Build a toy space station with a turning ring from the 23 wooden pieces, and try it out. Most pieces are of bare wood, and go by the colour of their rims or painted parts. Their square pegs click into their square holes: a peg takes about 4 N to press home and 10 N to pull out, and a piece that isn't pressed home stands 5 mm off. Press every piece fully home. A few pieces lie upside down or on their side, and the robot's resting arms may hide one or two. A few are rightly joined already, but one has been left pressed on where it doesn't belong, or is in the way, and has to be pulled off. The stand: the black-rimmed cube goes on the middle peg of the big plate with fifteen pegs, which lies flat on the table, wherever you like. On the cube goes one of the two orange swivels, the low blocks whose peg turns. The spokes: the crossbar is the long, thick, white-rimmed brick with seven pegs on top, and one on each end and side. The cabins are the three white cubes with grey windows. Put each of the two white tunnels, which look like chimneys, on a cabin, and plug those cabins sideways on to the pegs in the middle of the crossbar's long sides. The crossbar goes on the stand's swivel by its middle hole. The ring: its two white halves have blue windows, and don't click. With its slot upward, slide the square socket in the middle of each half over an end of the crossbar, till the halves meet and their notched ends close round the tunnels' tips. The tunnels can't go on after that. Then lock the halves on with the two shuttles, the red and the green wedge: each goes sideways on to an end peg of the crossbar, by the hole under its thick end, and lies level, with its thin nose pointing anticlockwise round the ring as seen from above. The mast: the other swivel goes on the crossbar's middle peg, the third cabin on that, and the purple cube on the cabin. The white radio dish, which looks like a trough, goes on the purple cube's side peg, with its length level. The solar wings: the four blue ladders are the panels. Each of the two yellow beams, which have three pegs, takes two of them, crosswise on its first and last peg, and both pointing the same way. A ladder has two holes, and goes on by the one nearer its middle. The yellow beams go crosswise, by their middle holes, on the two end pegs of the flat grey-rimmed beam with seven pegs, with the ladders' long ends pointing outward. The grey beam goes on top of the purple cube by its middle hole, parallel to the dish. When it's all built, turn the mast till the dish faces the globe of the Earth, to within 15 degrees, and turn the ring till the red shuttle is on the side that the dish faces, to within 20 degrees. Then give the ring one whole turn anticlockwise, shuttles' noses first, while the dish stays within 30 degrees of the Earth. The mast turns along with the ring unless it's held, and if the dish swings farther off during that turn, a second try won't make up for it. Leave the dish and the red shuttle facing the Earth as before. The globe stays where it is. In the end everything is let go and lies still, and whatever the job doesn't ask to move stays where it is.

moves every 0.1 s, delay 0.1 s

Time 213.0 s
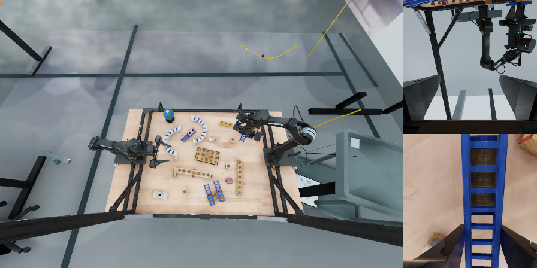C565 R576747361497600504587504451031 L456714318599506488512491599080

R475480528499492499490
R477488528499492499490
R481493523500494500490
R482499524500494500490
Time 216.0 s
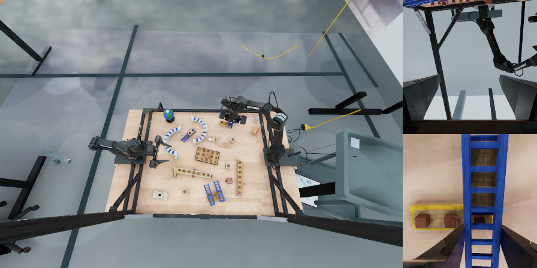C565 R557750387499600501595501470031 L456714318599506488512491599080

R501504499
R501505499
R501505500
R500504500
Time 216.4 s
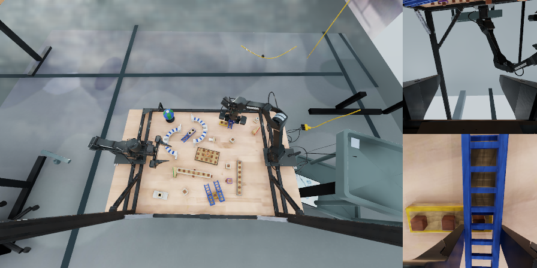C565 R557752387499600501595501470031 L456714318599506488512491599080

R501505499
R501505499
R501505499499500499490
R501505498
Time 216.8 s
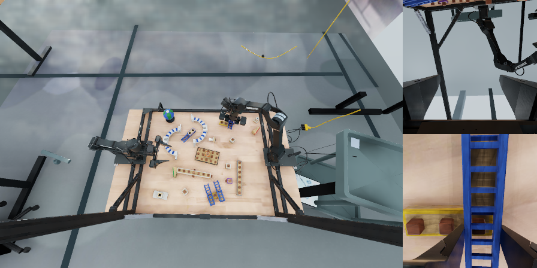C565 R557754387499600501595501470031 L456714318599506488512491599080

R501505498
R501504499
R502505499499500499490
R501505499
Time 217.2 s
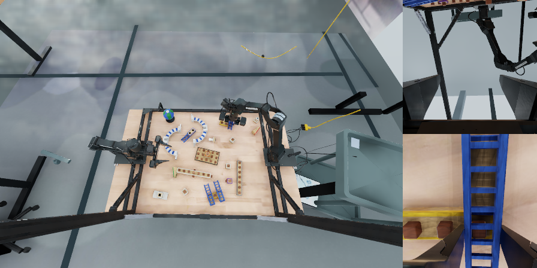C565 R557755387500600500595500470031 L456714318599506488512491599080

R501505499
R501504499
R500500500500500500490
R500500500
hold
R501502499
R500499500
R500497500
R500497500
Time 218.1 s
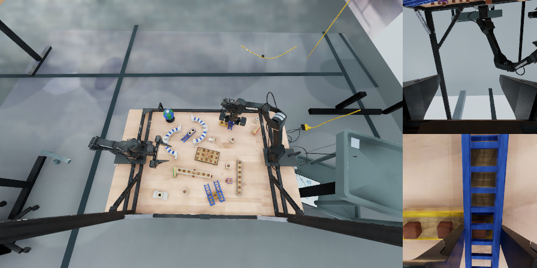C565 R557755387500600500595500470031 L456714318599506488512491599080

hold
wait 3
R500498500
R500497500
R500496501
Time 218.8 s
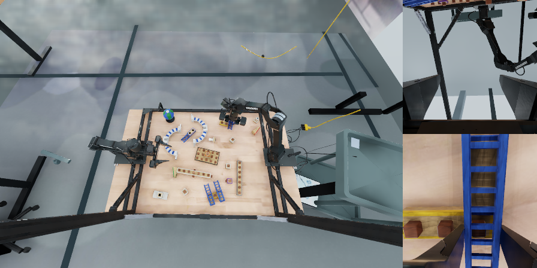C565 R557754387500600500595500470031 L456714318599506488512491599080

R500496500
R499495500
R499496500
R500495500
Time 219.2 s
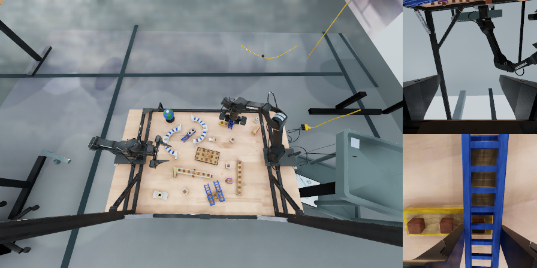C565 R557753387500600500595500470031 L456714318599506488512491599080

R500495500
R499495501
R500495500
R500495500
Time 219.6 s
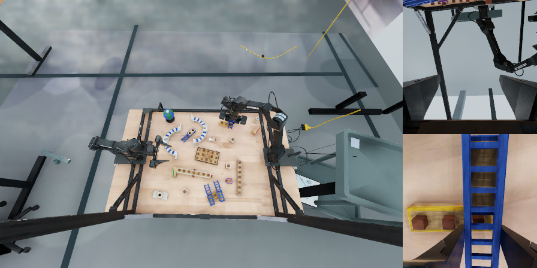C565 R557751387500600500595500470031 L456714318599506488512491599080

R500496500
R500496500
R500495500
R500495500
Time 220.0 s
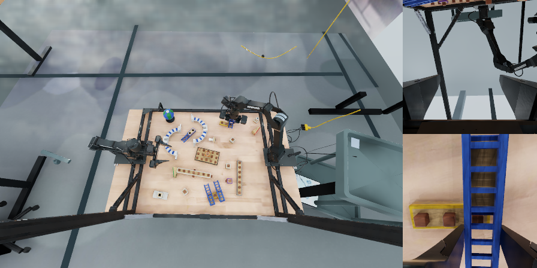C565 R557749387500600500595500470031 L456714318599506488512491599080

R500496500
R500495500
R500496501
R499498500
